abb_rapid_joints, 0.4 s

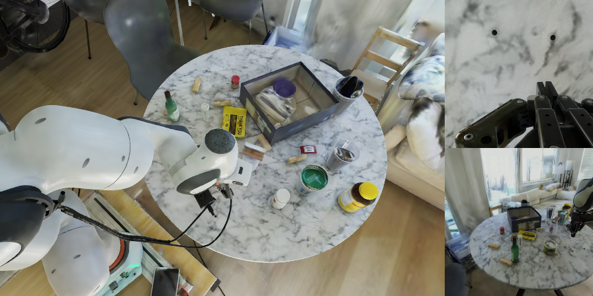R joints -16 -6 -2 -158 1 153 1, 371 -124 90, 1 1 -100, 37 93 1, 6. Camera 161 -306 933, 35 29 -89, 64 -77 0
MoveAbsJ [-16.3,-5.6,-2.4,-158.0,1.2,152.9,1.1], vmax, fine, tool0;
g_MoveTo 6.3;

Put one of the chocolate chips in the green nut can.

MoveAbsJ [-7.3,-9.7,7.6,-152.8,1.8,143.2,12.3], vmax, fine, tool0;
g_MoveTo 0.0;
